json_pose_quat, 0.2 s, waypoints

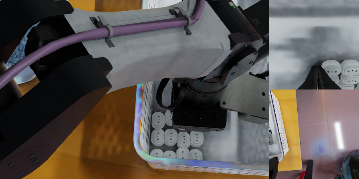R 273 -270 300, 45 1 -89, 2 -100 0, 90. L 281 -13 17, -1 2 -100, -98 -21 1, 1. Camera 25 -6 770, 33 10 -94, 29 -96 0
{"right": {"position": [0.273, -0.270, 0.300], "rotation": [0.002, -0.973, -0.011, -0.230], "gripper": 0.090}, "left": {"position": [0.281, -0.013, 0.017], "rotation": [0.003, -0.779, 0.627, 0.008], "gripper": 0.001}}

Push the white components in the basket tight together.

{"left": {"position": [0.269, -0.015, 0.018], "rotation": [0.002, -0.783, 0.621, -0.002], "gripper": 0.000}}
